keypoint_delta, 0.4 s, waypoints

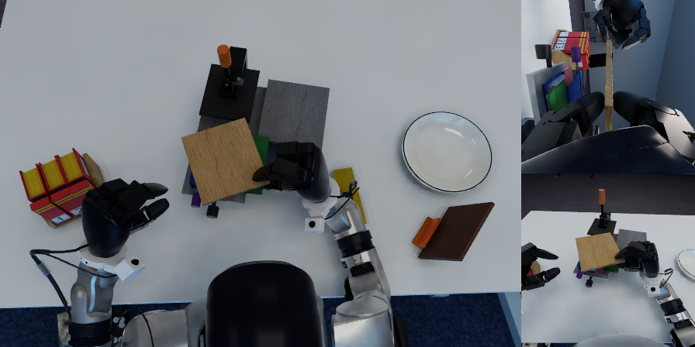R -7 665 250, -100 0 7, 0 -100 -1, 7, tips -11 78 126, -11 93 124, -49 43 59. L -157 651 210, 73 29 62, 14 -95 28, 29, tips 8 63 126, 9 100 133, 46 40 57. Camera 849, 0 93 36, 100 0 0

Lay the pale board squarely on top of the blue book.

R499500501500492499500505499 L548546505456433534470429561t500501500i500499500
